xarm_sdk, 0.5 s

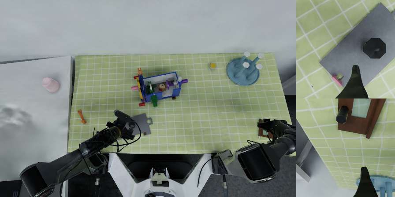R 177 -523 116, 48 -20 -85, 13 98 -15, 37. L 160 161 94, 33 -19 -92, -49 -87 0, 53. Camera -4 -1 999, 33 5 -94, 0 -100 -6
right.set_servo_cartesian([176.7, -522.7, 116.5, -169.9, 29.9, 177.4])
right.set_gripper_position(313)
left.set_servo_cartesian([160.3, 161.3, 94.1, 179.9, -22.4, -29.0])
left.set_gripper_position(450)

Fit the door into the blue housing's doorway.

right.set_servo_cartesian([145.3, -564.9, 92.4, -176.9, 30.3, 168.5])
right.set_gripper_position(321)
left.set_servo_cartesian([160.3, 161.2, 94.1, 179.9, -22.4, -29.0])
left.set_gripper_position(458)
